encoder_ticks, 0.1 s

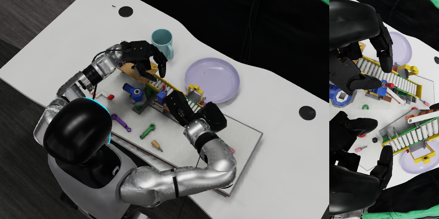R joints -80 -63 91 -18 72 46 -48, 326 -95 176, 5 49 -87, 100 -6 2, 35, tips -10 62 132, -9 107 130, -48 45 62. L joints -48 31 -23 25 -2 26 -32, 376 70 203, -28 -72 -64, -95 31 6, 18, tips 6 -76 130, 8 -97 128, -40 -46 63. Camera -286 -384 1383, 42 27 -86, 55 -84 0
1133,1336,3087,1846,2866,2570,1504,35,-10,62,132,-9,107,130,-48,45,62,1501,2400,1790,2337,2031,2343,1683,18,6,-76,130,8,-97,128,-40,-46,63

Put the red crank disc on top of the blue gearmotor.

1152,1275,3157,1852,2696,2490,1618,48,-11,59,132,-9,108,130,-48,45,62,1500,2400,1791,2338,2030,2342,1683,24,6,-77,129,8,-97,128,-40,-46,63
